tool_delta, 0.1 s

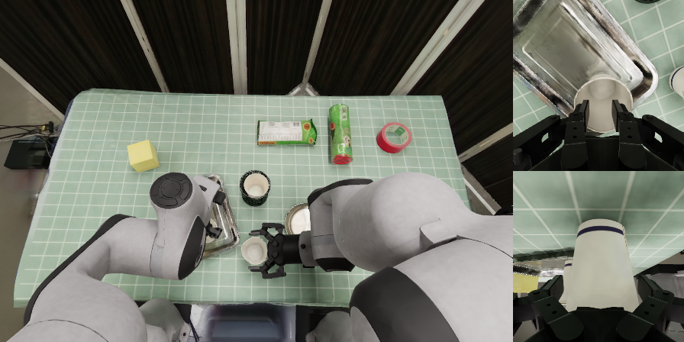R -1 810 75, -87 49 1, -1 0 -100, 85. L -139 765 128, -2 100 -3, 90 0 -43, 28. Camera 876, 1 93 36, 100 -1 0

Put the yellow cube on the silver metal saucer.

R500498460500500500501 L503495463500501491501
